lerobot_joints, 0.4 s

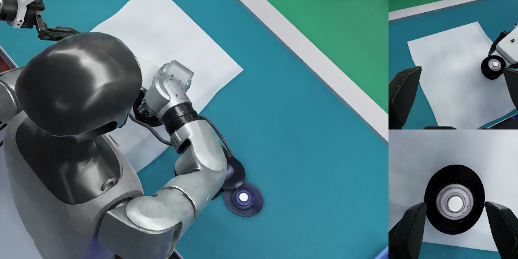R joints -75 5 68 24 -2 51 58, 204 123 62, -11 33 -94, 94 33 1, 54. L joints 16 39 75 -50 -15 77 -85, 153 279 237, 75 -32 -58, -36 -93 5, 82. Camera -51 -319 1230, 22 27 -94, 78 -63 0
{"right_j1.pos": -74.6, "right_j2.pos": 4.9, "right_j3.pos": 67.9, "right_j4.pos": 23.7, "right_j5.pos": -1.7, "right_j6.pos": 50.8, "right_j7.pos": 57.6, "right_grip.pos": 66, "left_j1.pos": 15.6, "left_j2.pos": 38.8, "left_j3.pos": 75.4, "left_j4.pos": -50.0, "left_j5.pos": -15.3, "left_j6.pos": 76.9, "left_j7.pos": -85.1, "left_grip.pos": 100}

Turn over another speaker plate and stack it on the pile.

{"right_j1.pos": -76.4, "right_j2.pos": 3.9, "right_j3.pos": 66.5, "right_j4.pos": 20.0, "right_j5.pos": -1.2, "right_j6.pos": 54.1, "right_j7.pos": 59.7, "right_grip.pos": 68, "left_j1.pos": 15.6, "left_j2.pos": 38.8, "left_j3.pos": 75.4, "left_j4.pos": -50.0, "left_j5.pos": -15.3, "left_j6.pos": 76.9, "left_j7.pos": -85.1, "left_grip.pos": 100}
